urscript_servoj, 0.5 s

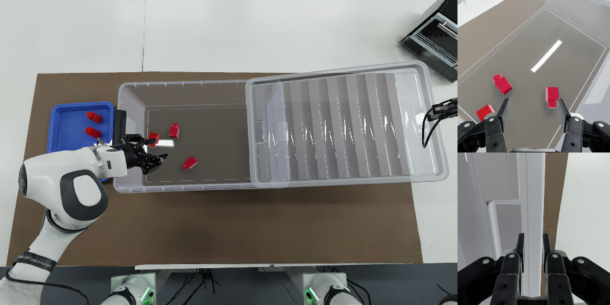R joints -15 19 -3 -79 -6 101 -18, 640 -630 260, 0 -12 -99, 4 -99 12, 21. L joints 1 -8 -15 -133 -54 142 77, 562 234 178, 33 -54 -78, -77 -63 11, 66. Camera 427 10 879, 17 -1 -99, -1 -100 1
servoj([-0.2683, 0.3331, -0.0597, -1.3748, -0.1048, 1.7629, -0.3100]) # right
rq_move(196) # right
servoj([0.0208, -0.1347, -0.2656, -2.3185, -0.9449, 2.4749, 1.3447]) # left
rq_move(66) # left

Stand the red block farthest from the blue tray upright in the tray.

rq_move(255) # right
servoj([-0.0787, 0.0516, -0.3605, -2.3412, -0.8464, 2.6823, 1.2027]) # left
